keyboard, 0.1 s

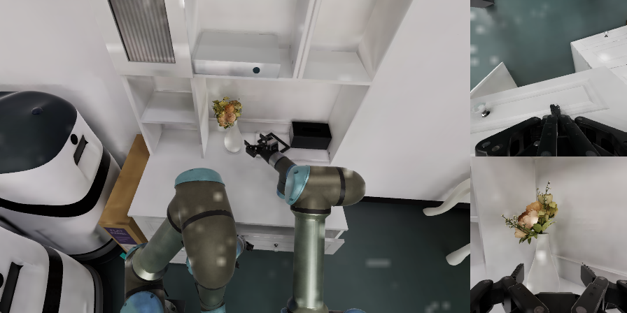R 102 861 851, -54 12 84, 84 1 54, 88. L 49 1094 423, 19 88 44, -93 3 36, 0. Camera 1044, 1 76 65, 100 -2 0

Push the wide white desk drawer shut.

R> d16 r8 s15 L> d1 w10 i1 q1
